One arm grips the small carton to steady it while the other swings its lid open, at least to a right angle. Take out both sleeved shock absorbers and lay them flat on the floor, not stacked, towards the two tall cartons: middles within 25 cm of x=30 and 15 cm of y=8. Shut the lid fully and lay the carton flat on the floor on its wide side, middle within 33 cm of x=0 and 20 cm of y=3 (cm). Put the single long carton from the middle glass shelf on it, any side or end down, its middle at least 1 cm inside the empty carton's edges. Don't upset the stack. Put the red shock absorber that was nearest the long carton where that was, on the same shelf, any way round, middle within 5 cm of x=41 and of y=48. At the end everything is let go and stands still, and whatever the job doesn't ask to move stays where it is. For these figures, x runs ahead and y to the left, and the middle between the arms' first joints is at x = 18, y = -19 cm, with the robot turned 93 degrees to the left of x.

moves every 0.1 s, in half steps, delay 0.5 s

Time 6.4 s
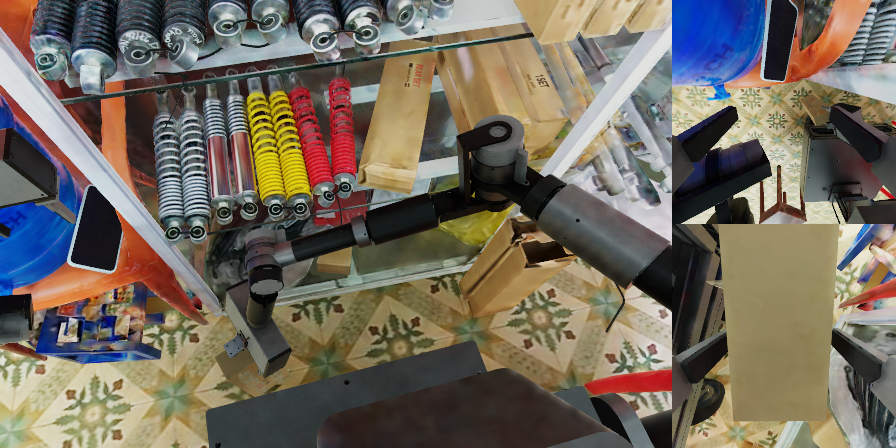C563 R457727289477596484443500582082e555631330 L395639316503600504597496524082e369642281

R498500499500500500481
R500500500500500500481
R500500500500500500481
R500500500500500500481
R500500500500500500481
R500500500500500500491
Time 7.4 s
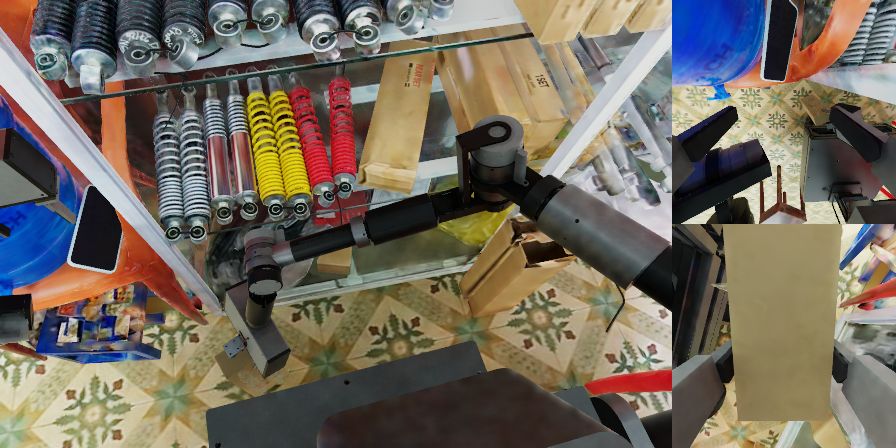C563 R457727289478596483443501582052e555631330 L395639316503600504597496524082e369642281

hold
R508498500500504500490e509504506
R529488508499514498490e530510518
R547476517499526498490e554516531
R551466526499532502490e567520536
R542462528501530504490e564518531
R528472520501522502490e542512519
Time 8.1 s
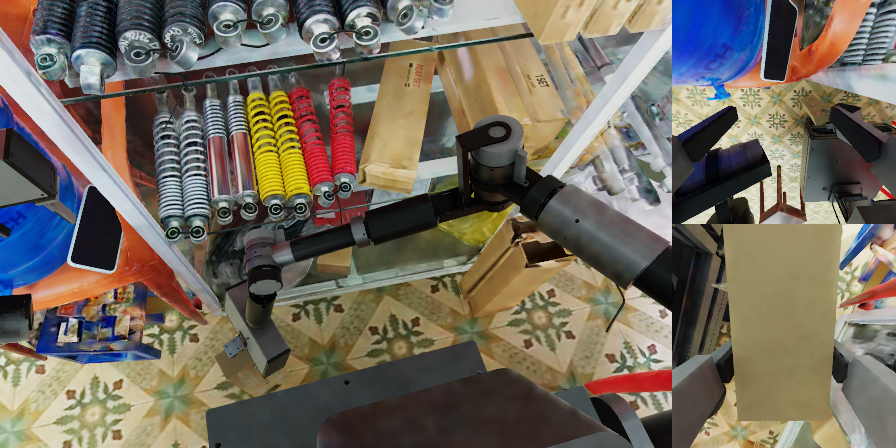C563 R457727289477596484443501582052e556631330 L395639316503600504597496524082e369642281

R510486509499510502490e518506509
R499496502
hold
R499498498
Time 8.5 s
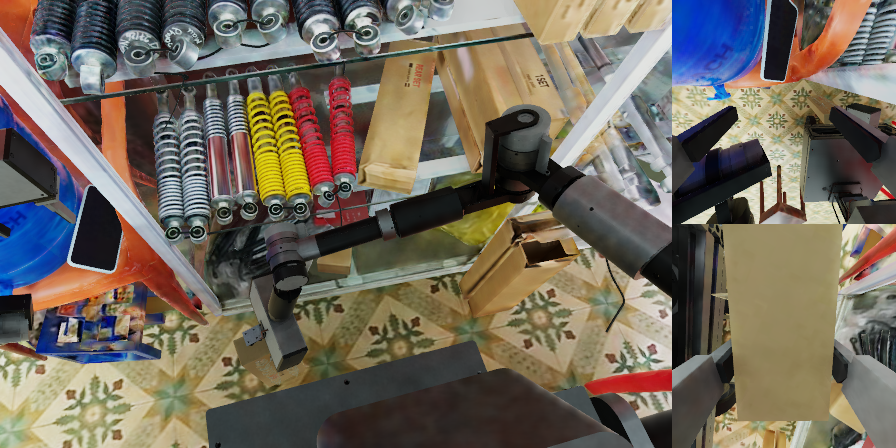C563 R467723294476597489460500592052e565634335 L395639316503600504597496524082e369642281

hold
R498496499
R498496499
hold
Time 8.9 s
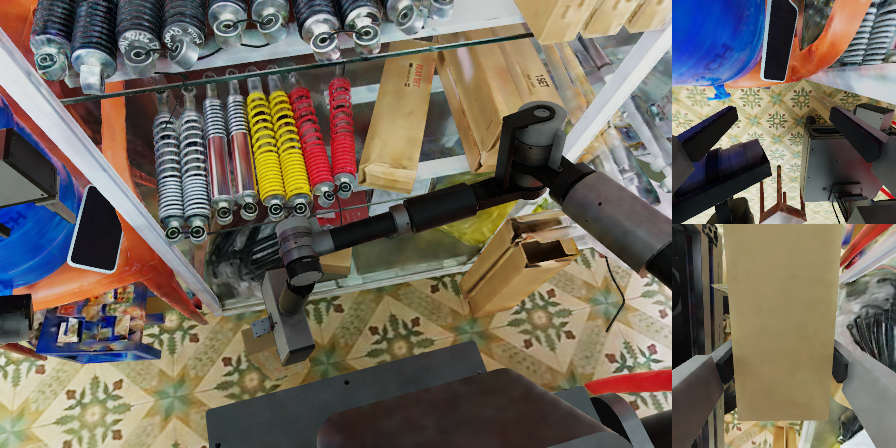C563 R470721296475596491467500594052e570636338 L395639316503600504597496524082e369642281

hold
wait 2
R516516510500508500490e518518503
R547546525500524500490e553548510
R556552525498526499490e562554508
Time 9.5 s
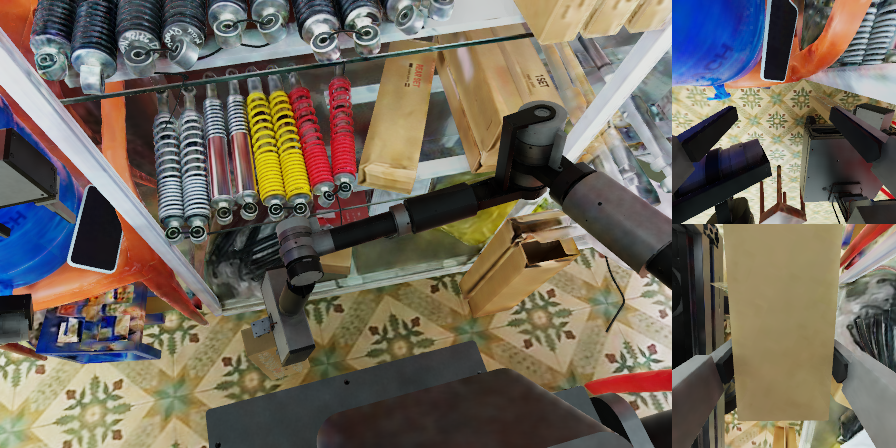C563 R470721296475596491467500594052e571637338 L395639316503600504597496524082e369642281

R532528511498512499490e534530503
R506506502
R502502501
hold
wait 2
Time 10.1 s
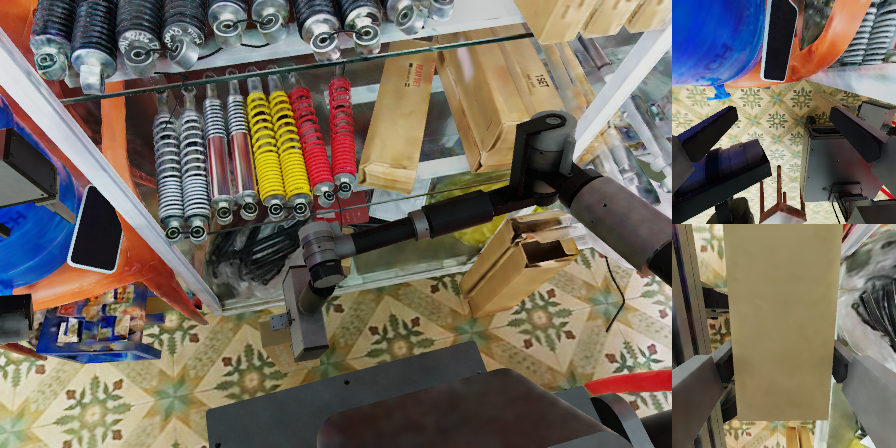C563 R477727300473596494479500598052e578643339 L395639316503600504597496524082e369642281

hold
R502502501500500500531
R500502500500500500531
R500502500501500498514
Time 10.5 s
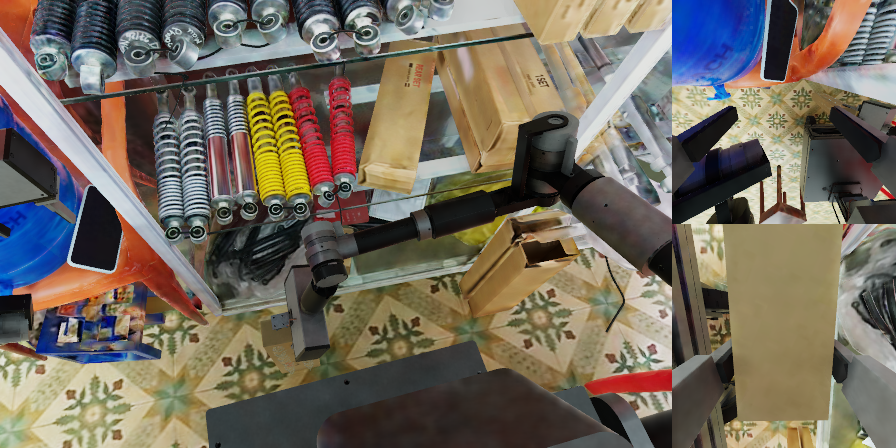C563 R477727300473596494480500598052e579643339 L395639316503600504597496524082e369642281

hold
hold
hold
hold
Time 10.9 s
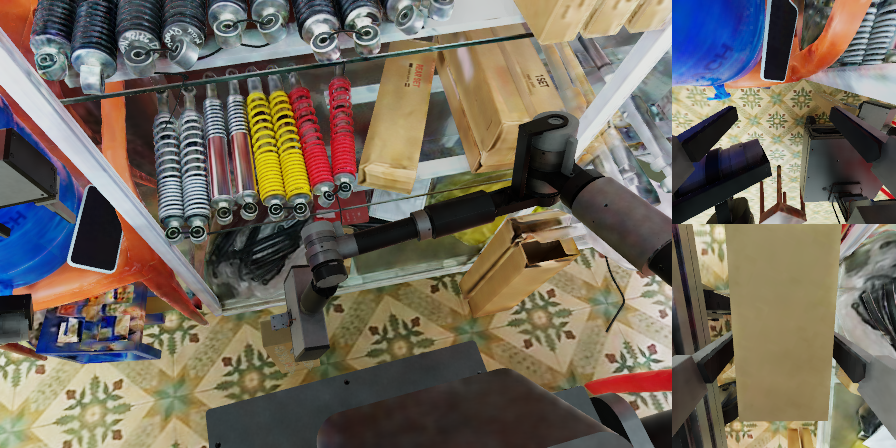C563 R477727300473596494480500598075e579643339 L395639316503600504597496524082e369642281

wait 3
R499492502501500496500e494496498
R497472505503500488500e469484494
R490448506506500479500e442470485
R490432499507500475500e427462479
R492430490504500476500e434464476
R496452491502498484500e455474482
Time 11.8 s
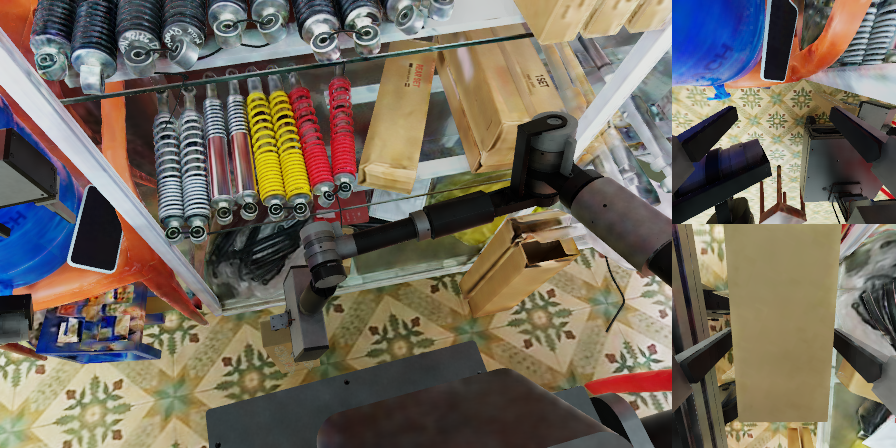C563 R477727299473596494480500598082e578643339 L395639316503600504597496524082e369642281

R495480495e481488493
R499494498
hold
hold
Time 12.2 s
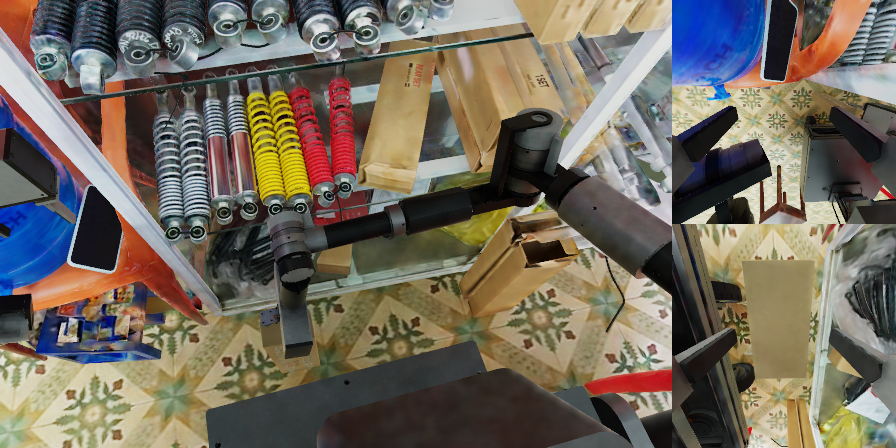C563 R477717300490599498481500598082e567638336 L395639316503600504597496524082e369642281

hold
R500500500498546499500
R500500500496590499500
R498500499494600498500
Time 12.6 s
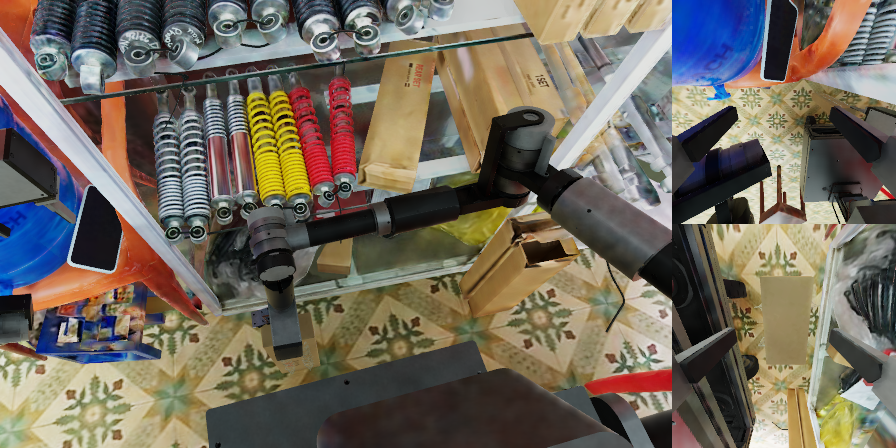C563 R476712298494600498480501598082e562635334 L395639316503600504597496524082e369642281

R498500499494600498500
R501502498494600500500
R501502498494600500500
R501500498494602498500
R499500498494602498500
R499500498496556499500e501528490
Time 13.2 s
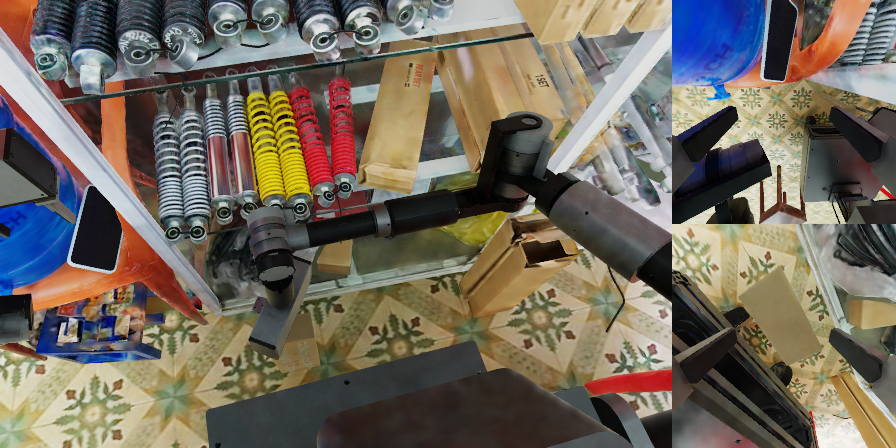C563 R476712299495600499542503591082e563638333 L395639316503600504597496524082e369642281

R501500498500510500500e500516494
hold
hold
hold
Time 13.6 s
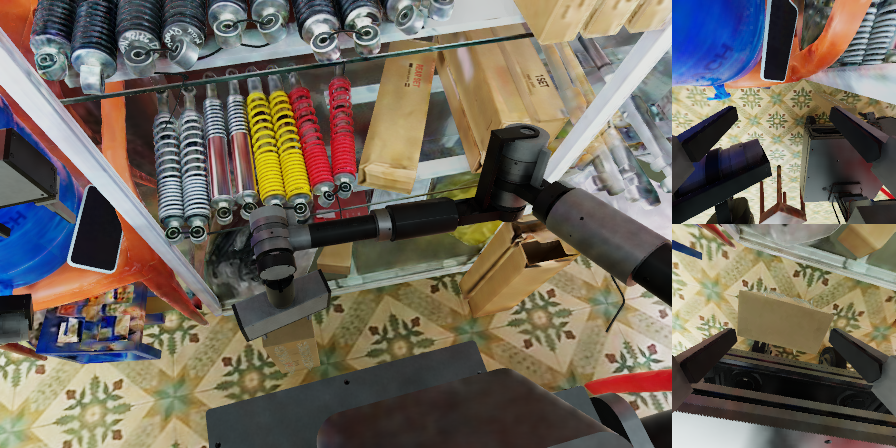C563 R476712299495600498594505534082e563643332 L395639316503600504597496524082e369642281

hold
R494498523507500498500e494490500
R486494569522500495500e481468501
R484490576524500496500e479462501
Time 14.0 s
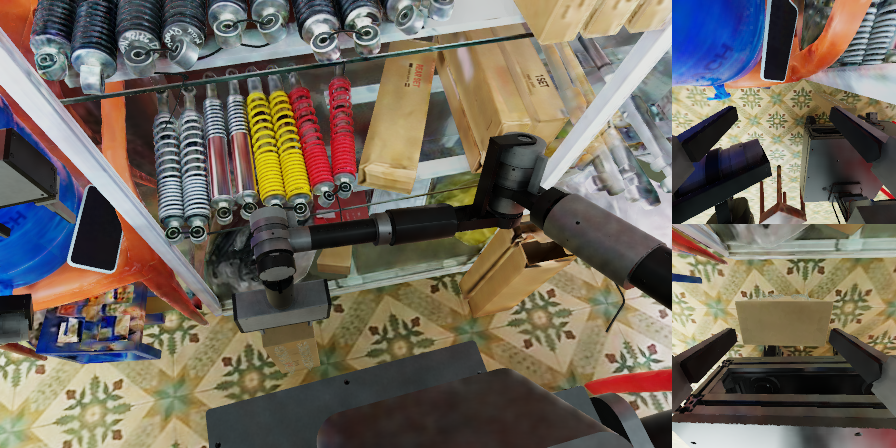C563 R476712299495600498598506520082e563645330 L395639316503600504597496524082e369642281

R492492539513500497500e489480501
R498498508
hold
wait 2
L502500499500504500500e498498499
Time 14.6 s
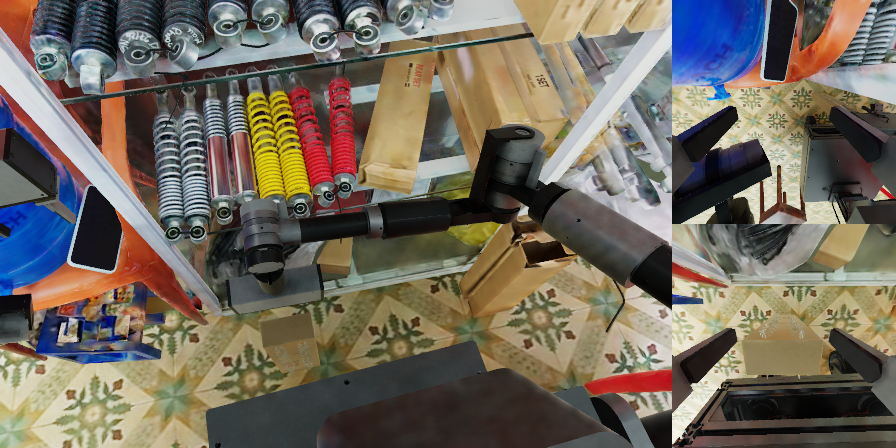C563 R474711310497599510598501520082e561642331 L395639316503600504597496524082e369642281

L510500492498518501500e490492497
L521500485495538503500e481482495
L527502474491554502500e473474491
L530506462487564501500e466468487
L532510448484570500500e463462484
L532514432478574498500e459458481
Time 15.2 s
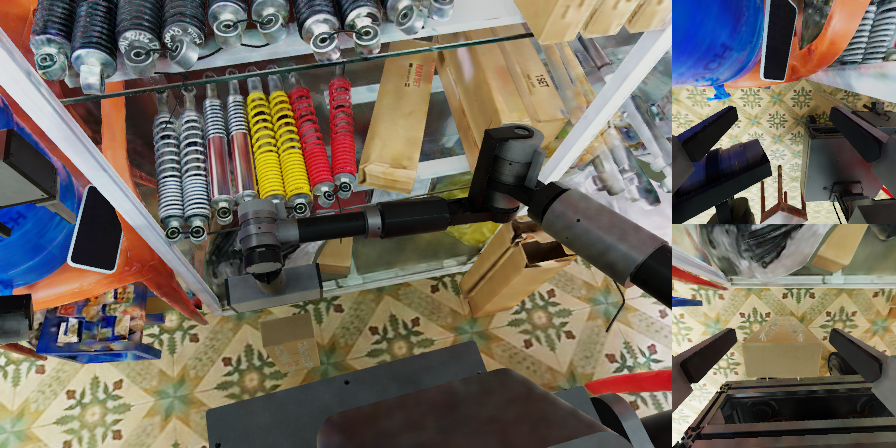C563 R474711311497599511598500520082e560641330 L396640316503600503598496520082e368642281

L529516421472576495500e460456479
L525514412467572491500e462456478
L519510406464566487500e465458476
L515506405465558485500e467462477
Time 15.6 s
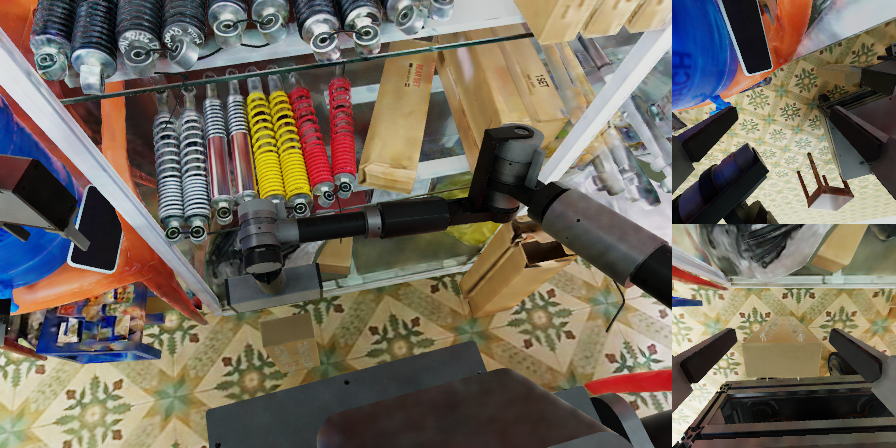C563 R474711311497599511598500520082e560641330 L402641309503600494597496478082e363637279

L509502411467548485500e471466478
L505498425471538484500e476472479
L505496443476526488500e481480485
L503498466486514492500e490488491
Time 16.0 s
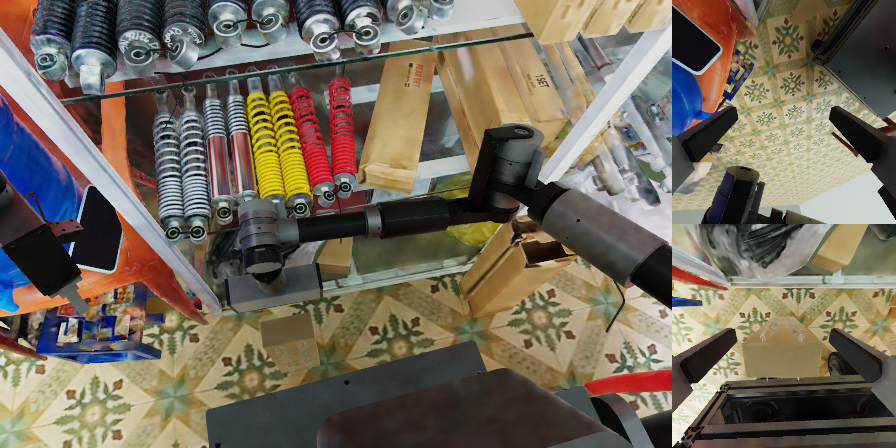C563 R474711311497599511598500520082e560641330 L409644292500596471570480431082e355628274

L499500487497504497500e495496495
hold
hold
hold
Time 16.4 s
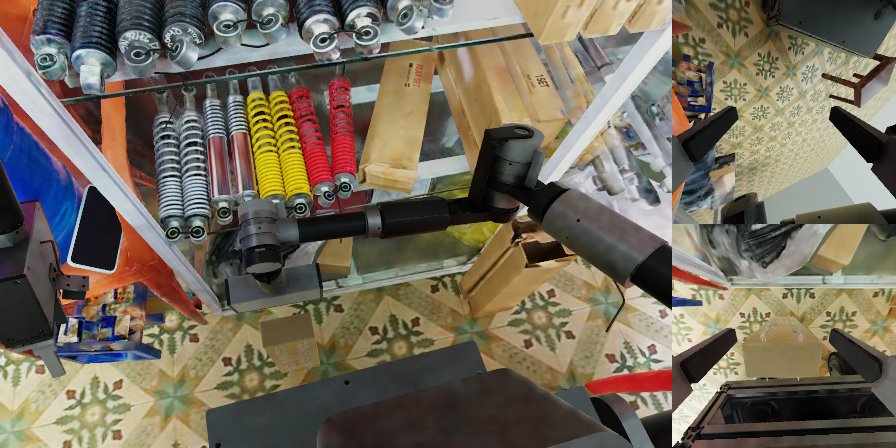C563 R474711311497599511598500520082e560641330 L411644274497587450540455420082e349622270

hold
L505504497497500497500e499506498
L516518488489500485500e491522487
L531534477483498469500e479542468
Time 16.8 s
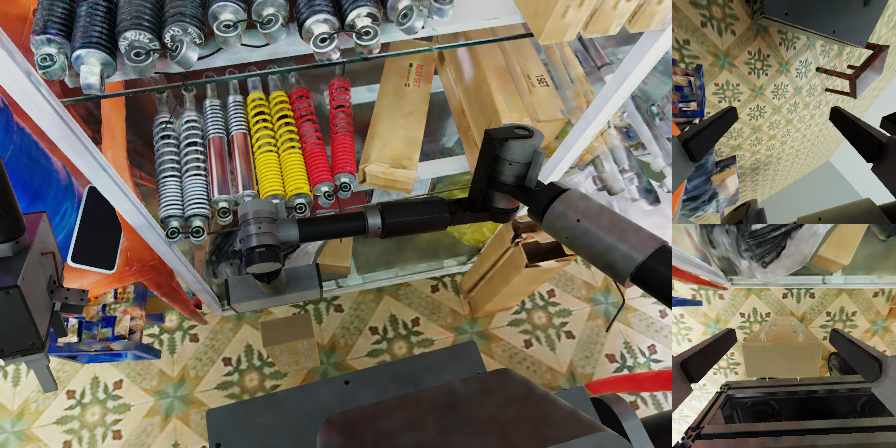C563 R474711311497599511598500520082e560641330 L411644271497585447536451420082e348621269

L544544468478492457500e470558449
L555550463475488446500e464570431
L561552464473482439500e461574413
L563548471475476436500e460572399
L562546483482468435500e463562387
L556548498485460440500e465548379
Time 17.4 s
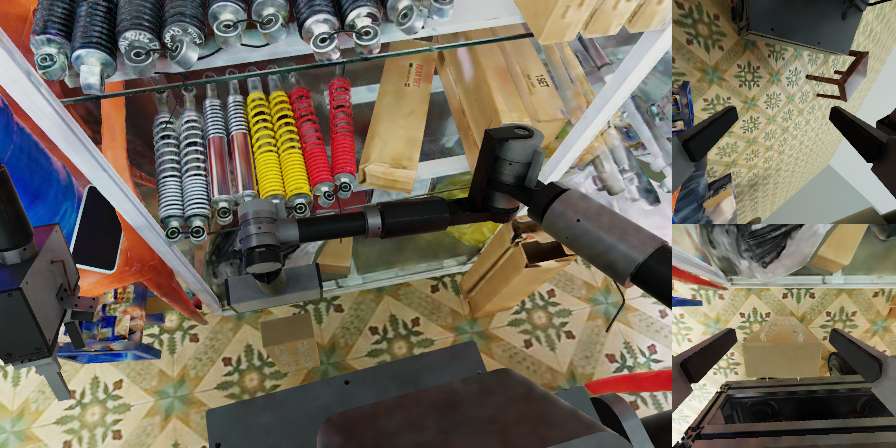C563 R474711311497599511598500520082e560641330 L417649268512579440528440425082e345627264

L543554511489454447500e468532378
L528560520495450457500e471514381
L514570526497448470500e476498388
L499578527501450482500e480486404
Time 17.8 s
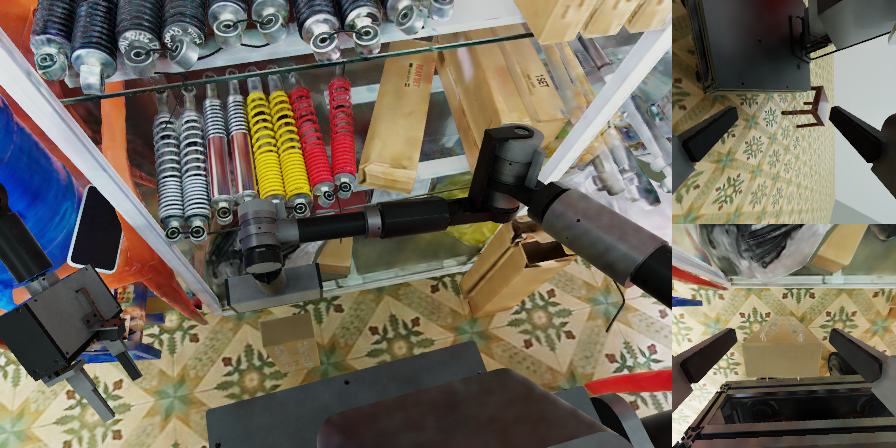C563 R474711311497599511598500520082e560641330 L431658262553553434503421439082e337640246

L488580524503456490500e484478419
L481578518502462499500e488474437
L479570511503470503500e490474452
L481556503503480505500e494478467
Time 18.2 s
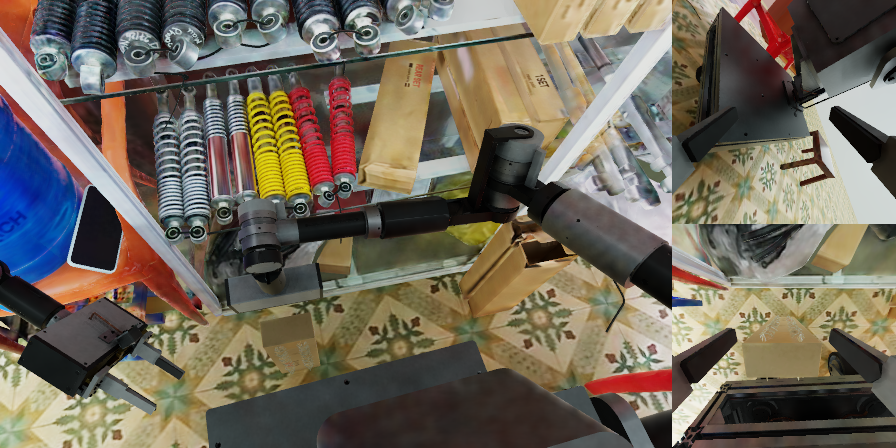C563 R474711311497599511598500520082e560641330 L440670266587524457493420441082e331646222

L488534499501488504500e496486482
L496512499e498494493
hold
hold
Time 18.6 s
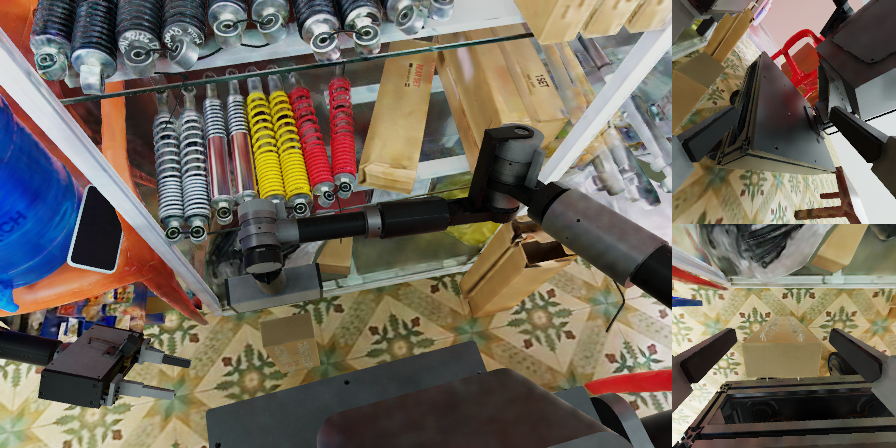C563 R474711311497599511598500520082e560641330 L438685271597519488507422438082e328643206

hold
hold
L501516504504500501500e503510503
L505556520519498507500e511534507
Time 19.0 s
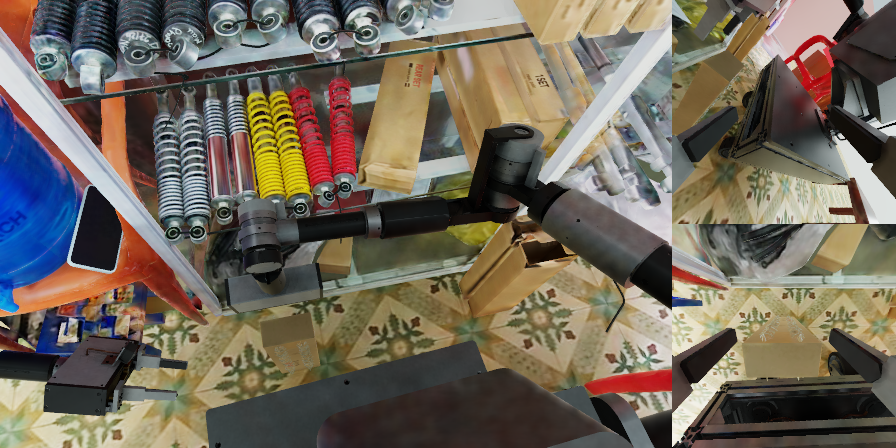C563 R474711311497599511598500520082e560641330 L436691272598521495514423438082e327640202

L514602541536498513500e519562513
L524636552549500519500e532584521
L534656559558502523500e541596523
L544658559562506524500e551600526
L552644553560510524500e556594525
L554620545554510522500e554582522
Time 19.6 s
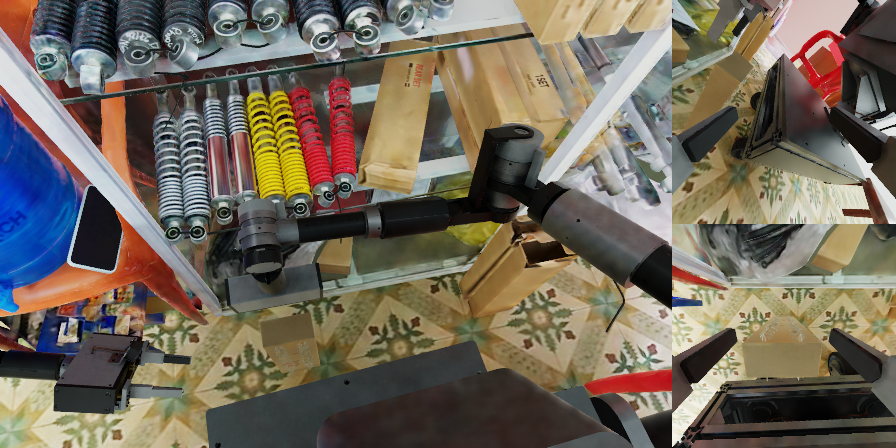C563 R474711311497599511598500520082e560641330 L436699275597525499517430430082e329645203

L547588535543510517500e545562518
L532550521526508511500e529538514
L514518508509502504500e513514505
L504502501
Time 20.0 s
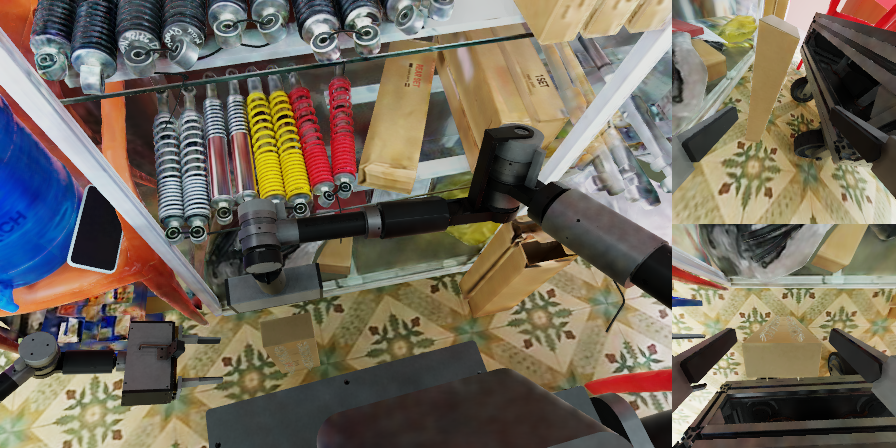C563 R474711311497599511598500520082e560641330 L443732288591541511524471407082e337663208

hold
hold
hold
L539526508e522524520
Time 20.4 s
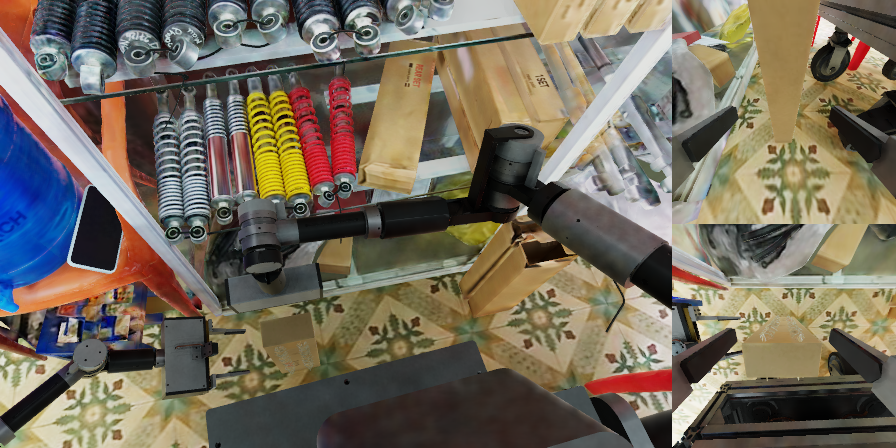C563 R474711311497599511598500520082e560641330 L450748294586547517520499402082e345675212

L614566524e562558562
L637566521e572562573
L578528508e539530541
L520502501
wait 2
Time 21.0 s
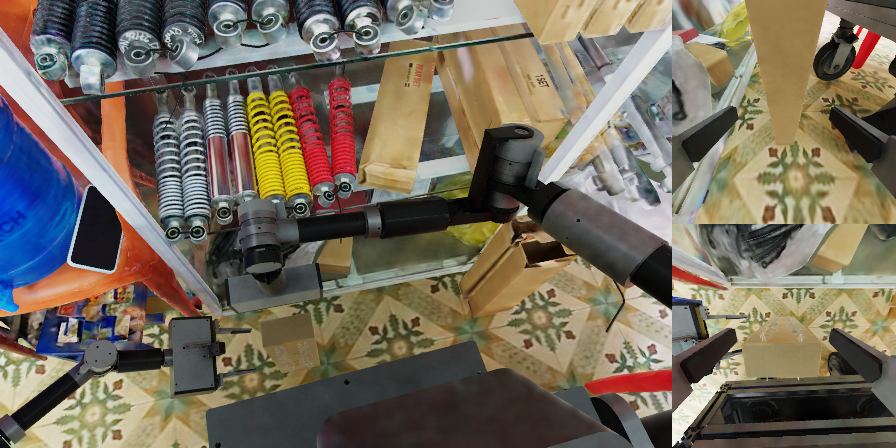C563 R474711311497599511598500520082e560641330 L457753296586548518521500402082e348677214

hold
hold
L500500500500500500491
L500502500500500500491
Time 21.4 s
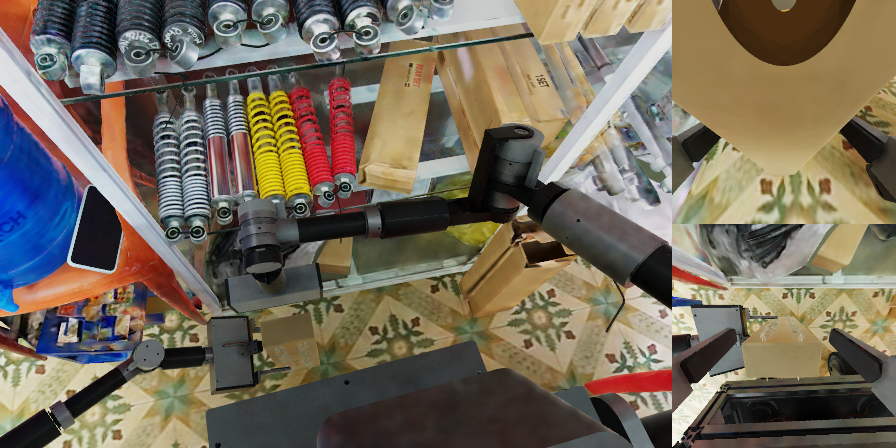C563 R474711311497599511598500520082e560641330 L471759298587547517520500402082e356684222

L500500500500500500481
L500500500500500500481
L500500500500500500481
L500500500500500500481
L500500500500500500481
L500500500500500500491
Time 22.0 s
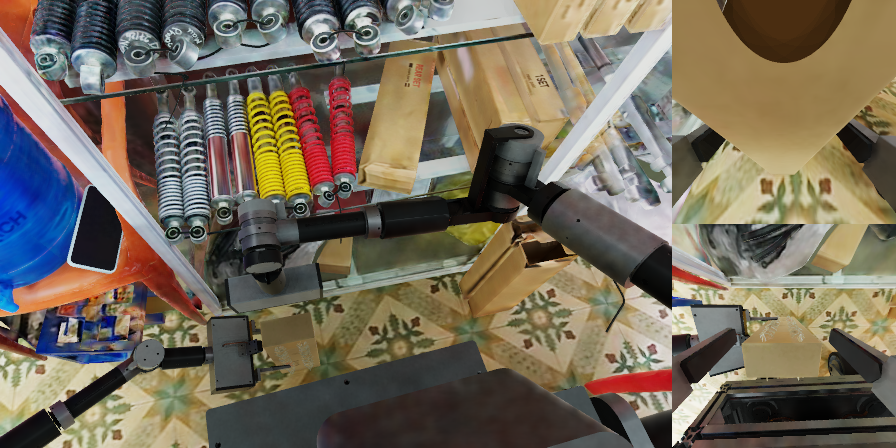C563 R474711311497599511598500520082e560641330 L471759298587547517520500402067e356684222

L501500498500502500491
L500498500500500500491
L500500500
hold
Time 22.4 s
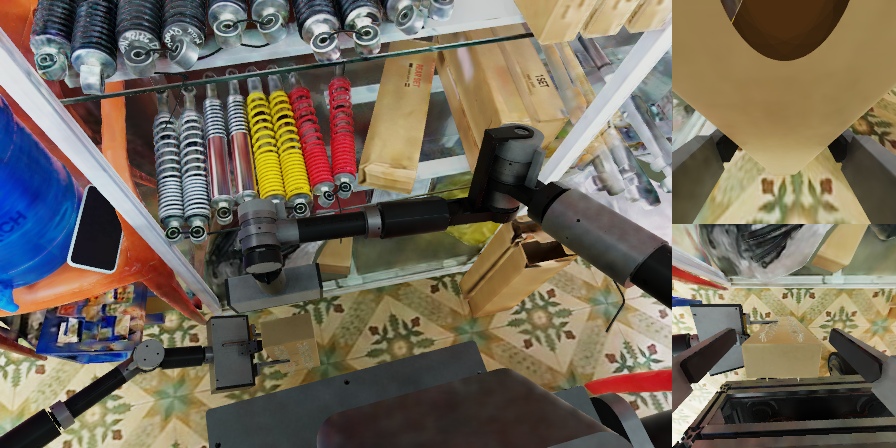C563 R474711311497599511598500520082e560641330 L471759298586547518520500402052e356684222

hold
hold
R499512498500500500491
R499524498500500500491
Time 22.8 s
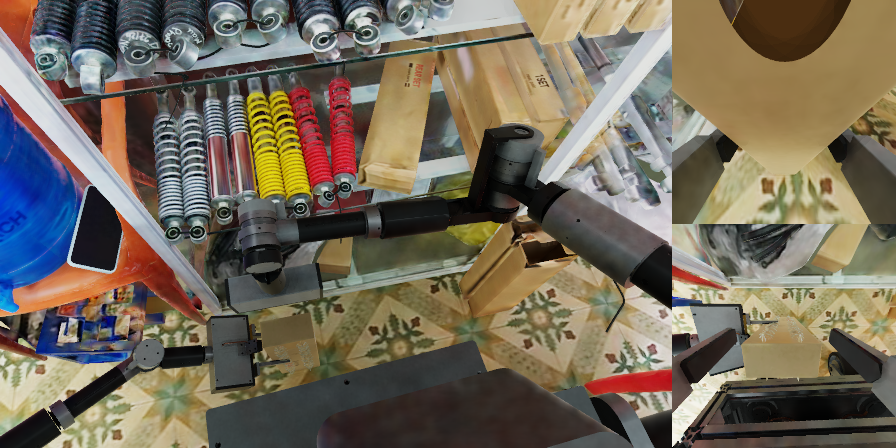C563 R474711311497599511598500520082e560641330 L471759298586547518520500402052e356684222

R501528498498500499481
R501528498500500500481
R501530498500500500481
R501530498500500500481
R499528498500500500484
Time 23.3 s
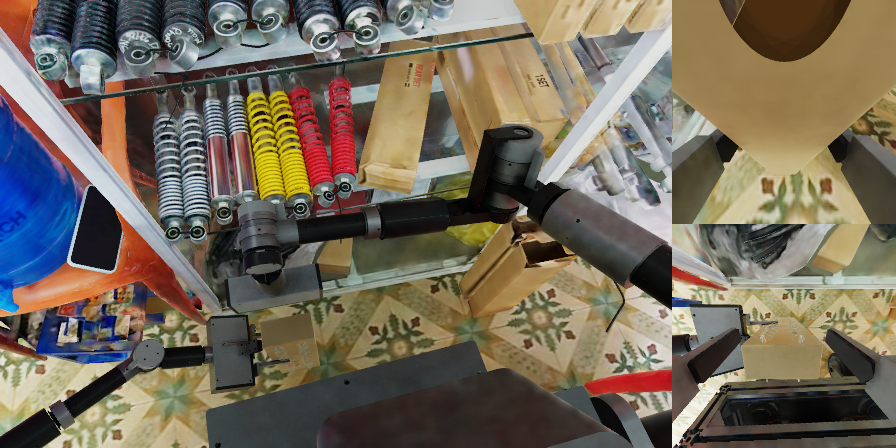C563 R474712311497599511598500520075e560641330 L471759298586547518520500402052e356684222

R501518498500498500491
R503506488e502518492
R504502476e500520492
R503500472
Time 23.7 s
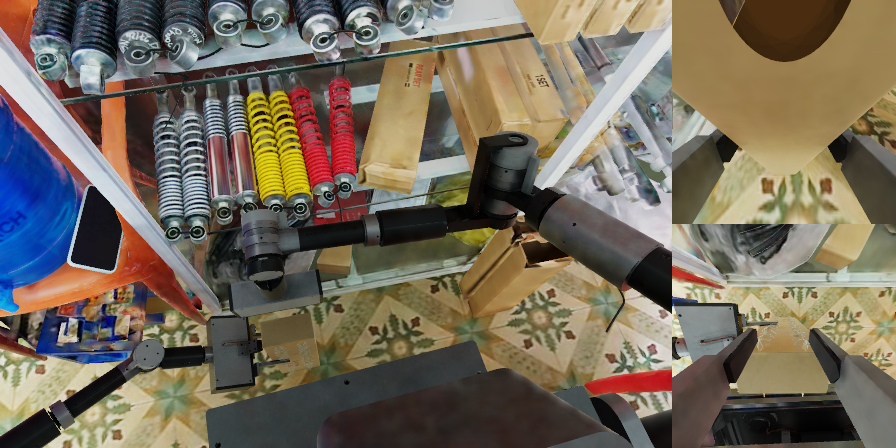C563 R473718310497599511598500520042e560644329 L471759298586547518520500402052e356684222

R504488486
R502476494
R499480498
R500480494
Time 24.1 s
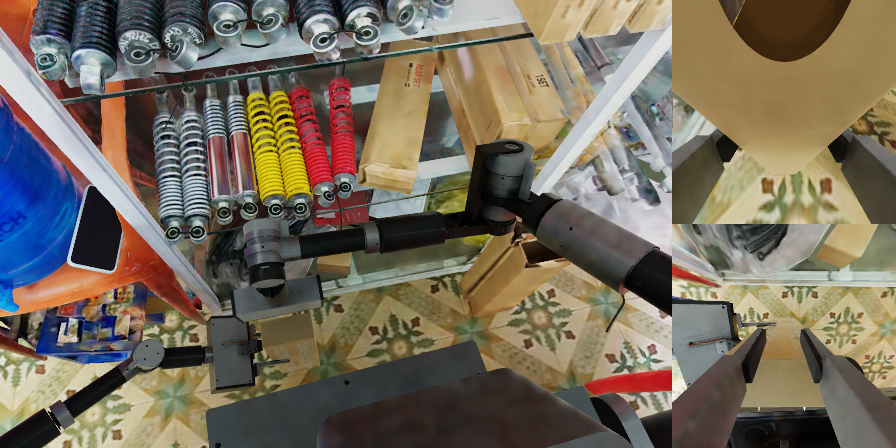C563 R474722309497599512598500521030e560647328 L471759298586547518520500402052e356684222

R500476492
R500484494
R500484492
R503478488
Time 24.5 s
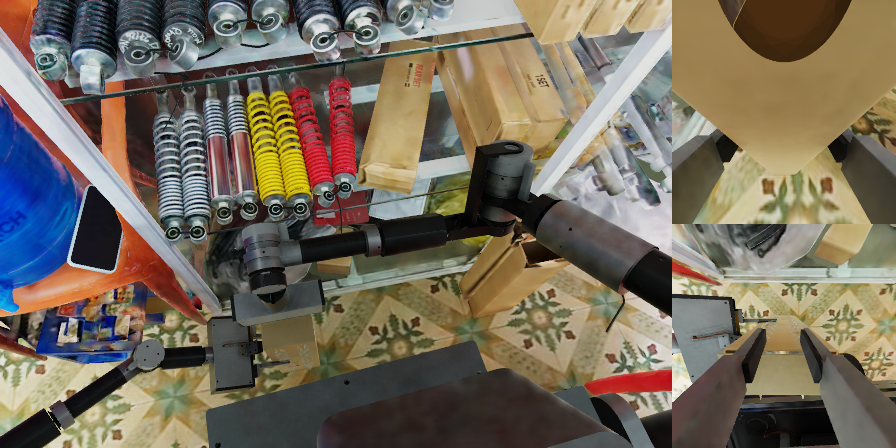C563 R475719307498599512598500520030e560647328 L471759298587547517519501402052e356684222

R501484490e499506496
R502492486e498512493
R504494476
R505492472
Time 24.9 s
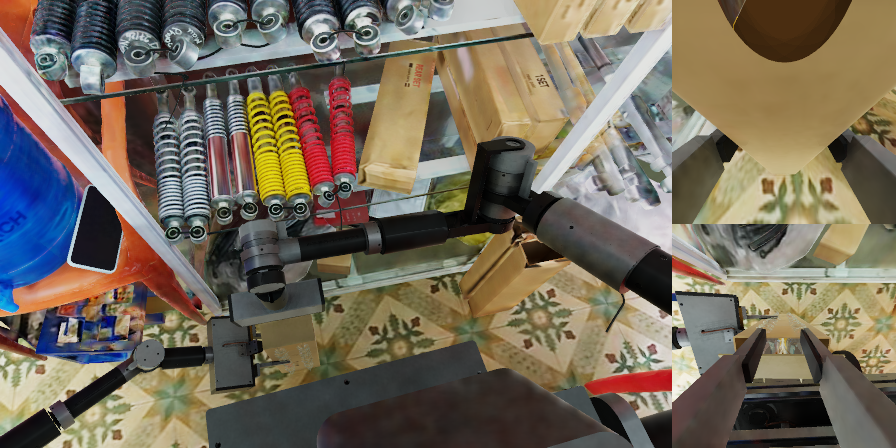C563 R475715306497599512598500520030e560646328 L471759298586547517519501402052e356684222

R503494482
R503498482
R504500476
R505500472
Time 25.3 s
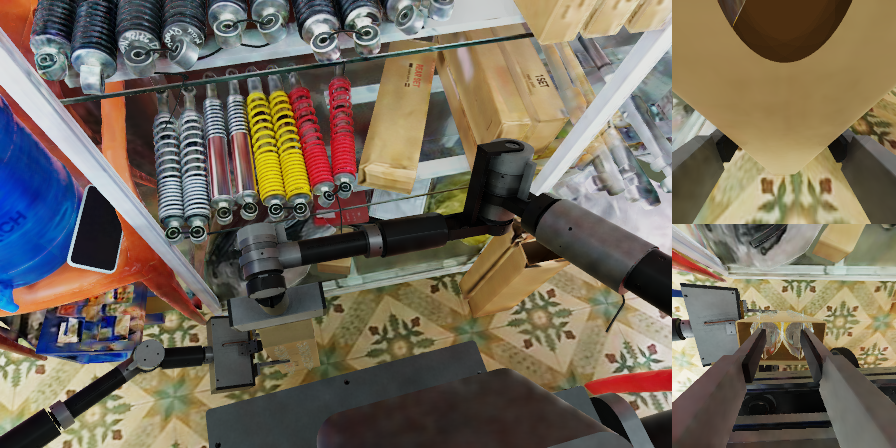C563 R475712303497599512598500521030e559646328 L471759298586547518520500402052e356684222

R505500472
R504500476
R505502497
R509504515
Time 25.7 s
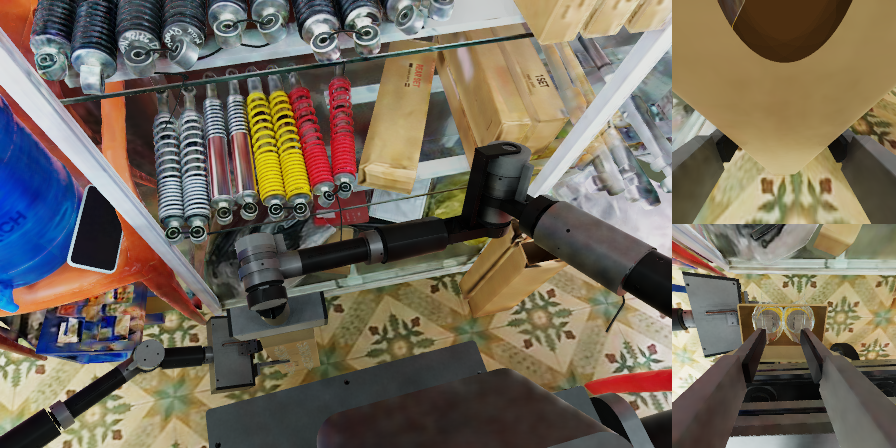C563 R476711298497599512598500521030e558647327 L471759298586547518520500402052e356684222

R508504519
R506504518
R506504516
R507504514
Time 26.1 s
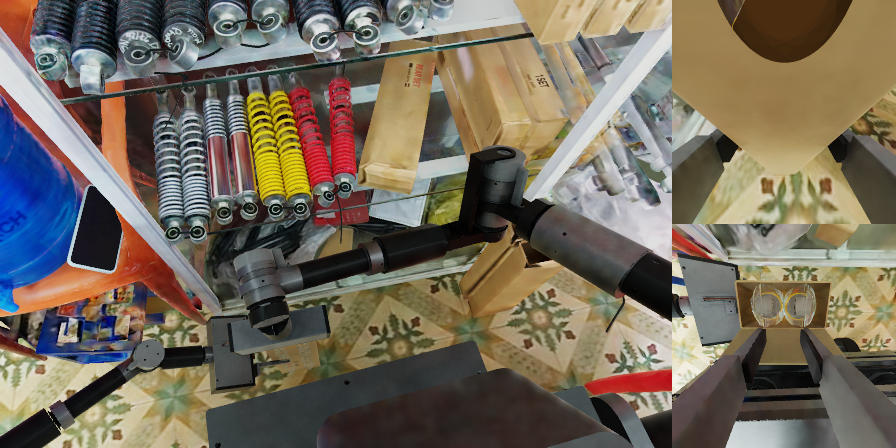C563 R477711293497599511598500521030e557648326 L471759298586547518520500402052e356684222

R504502509
R503504505496502499500e507514498
R503506505494500498500e509516498
R503508505494500498500
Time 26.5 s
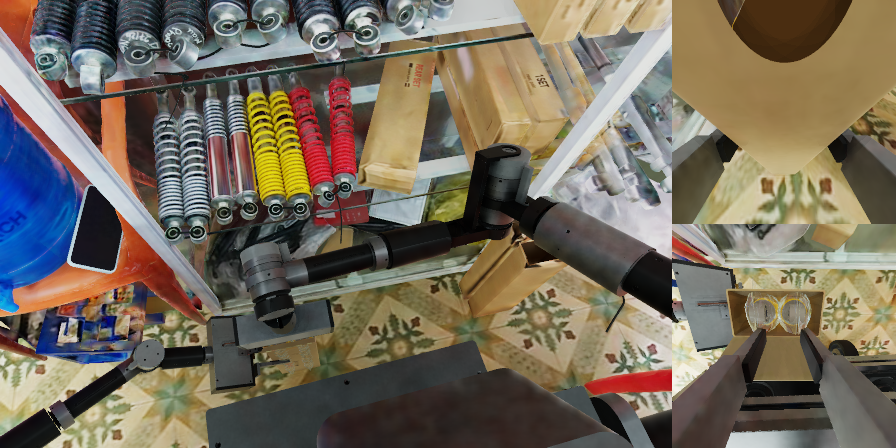C563 R479712296497599511598500521030e559648327 L471759298586547518520500402052e356684222

R504508507494500498500
R503506505
R503506505496500499500
R503506503
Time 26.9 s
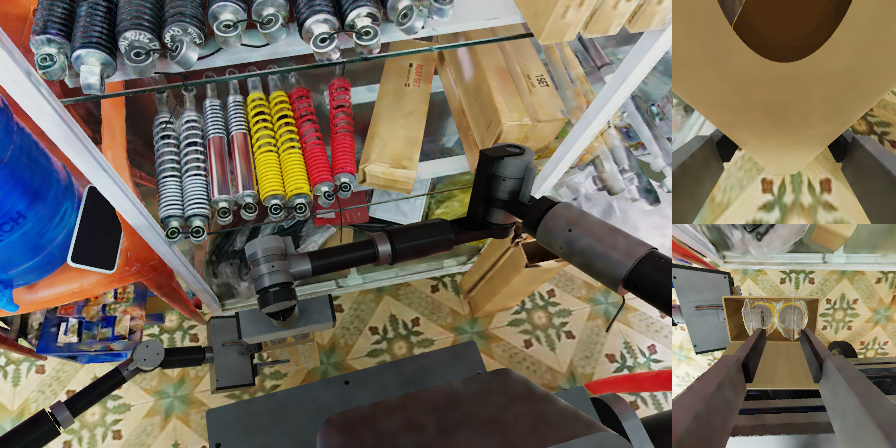C563 R479712298497599511598500521030e561649328 L471759298586547518520500402052e356684222

R503506505496502499500
R501504502
R501504502498500499500
R501504502498500499500
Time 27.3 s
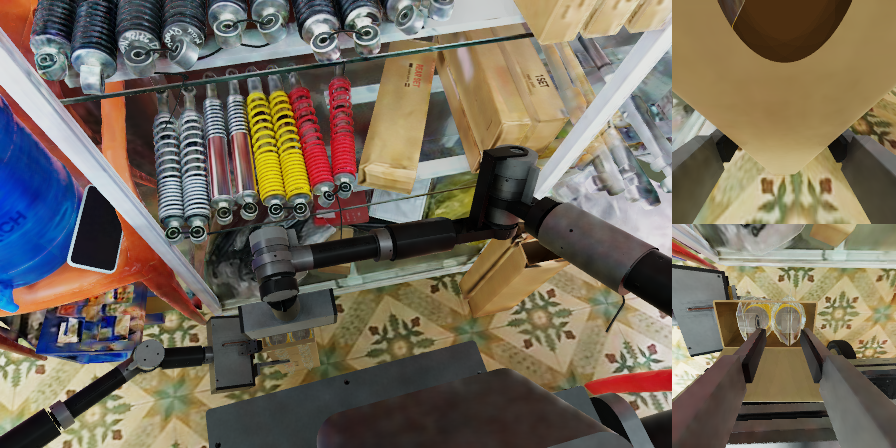C563 R480714299499600507598500521030e563650328 L471759298586547518520500402052e356684222

R501504504496500499500
R501502502
R503504503
R501504502498500499500
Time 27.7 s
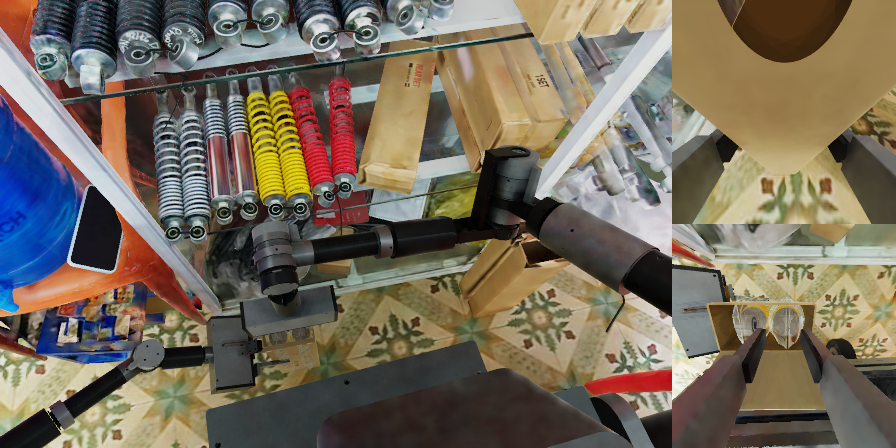C563 R481715300499600505598500520030e563651328 L471759298586547518520500402052e356684222

R501502502
R501504502496500499500
R501504504
R503504505
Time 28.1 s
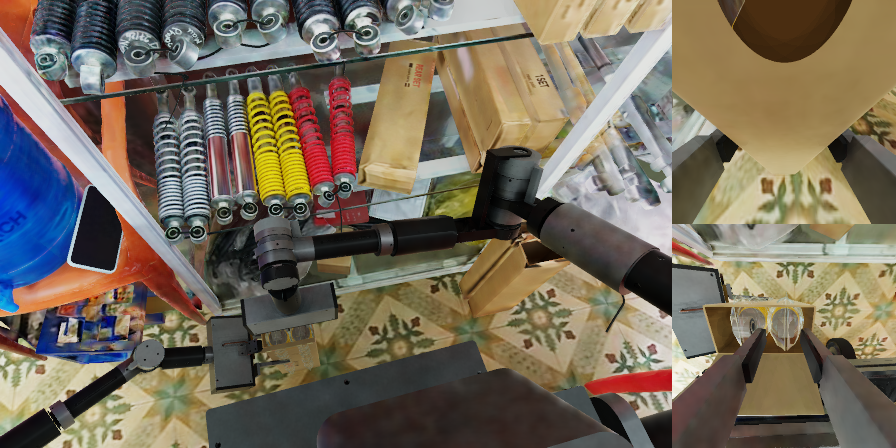C563 R481716301500600503598500520030e564652328 L471759298586547518520500402052e356684222

hold
hold
hold
hold
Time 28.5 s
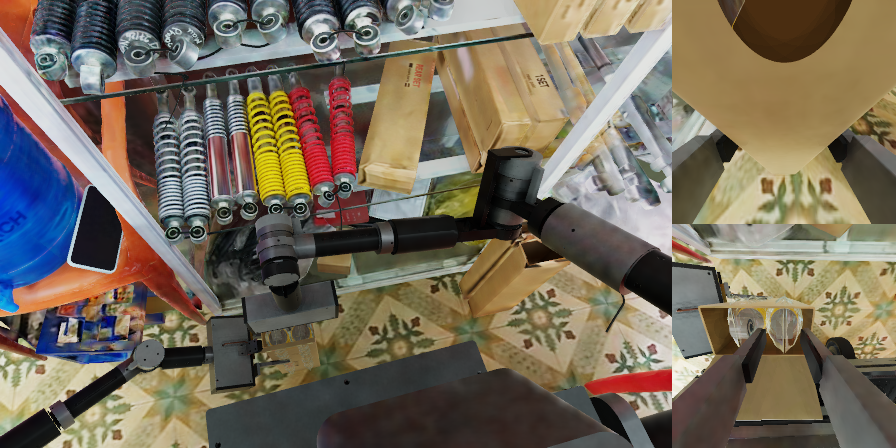C563 R481717301500600501598500521030e565652328 L471759298586547518520500402052e356684222

hold
R499502496
R498504493
R497510495
R498514499
R500516500
R502514501
R502512501
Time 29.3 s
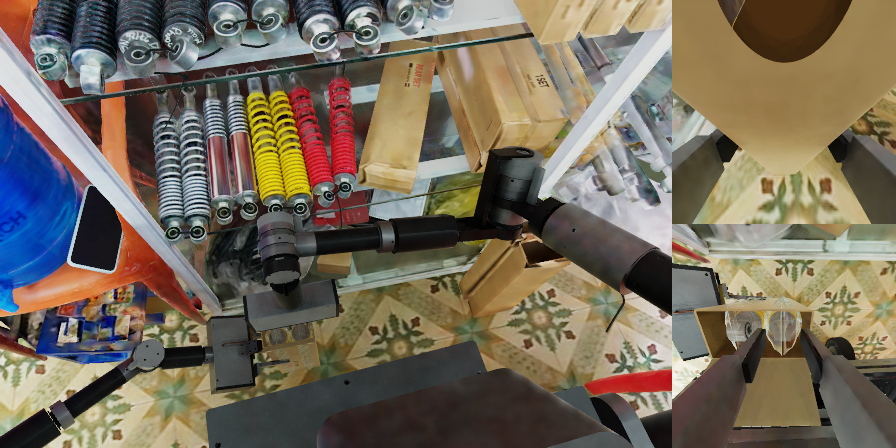C563 R481717301500600500598500520030e565653328 L471759298586547518520500402052e356684222

R500510500
R500510500
R500510500
R500508500
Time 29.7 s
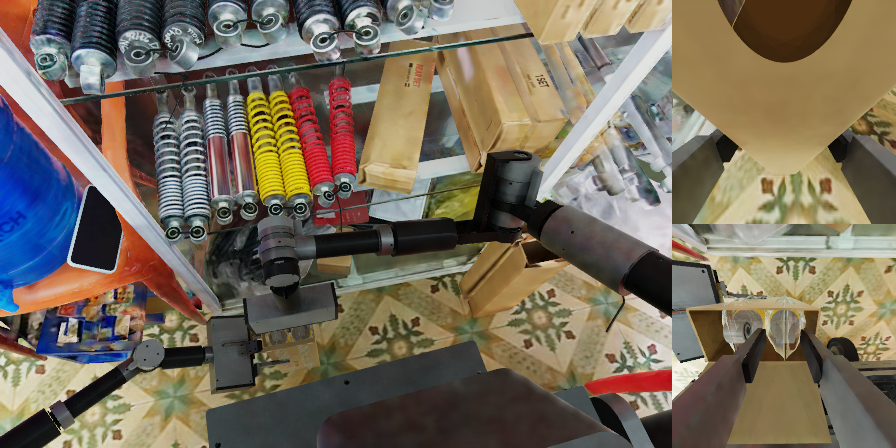C563 R481720301500600500598500520030e565654328 L471759298586547518520500402052e356684222

R500506500
R500506500
R500506500
R500506500
